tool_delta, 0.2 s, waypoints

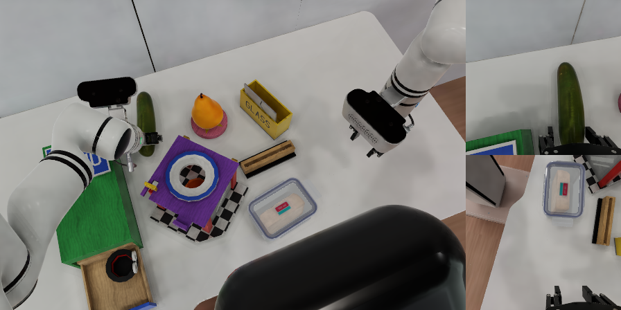R 259 633 315, 0 100 0, -59 0 81, 41. L -205 724 363, -7 91 42, 99 1 14, 57. Camera 767, 0 91 41, 100 0 0

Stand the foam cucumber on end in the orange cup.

R500500500500500500501 L494506517499500500497
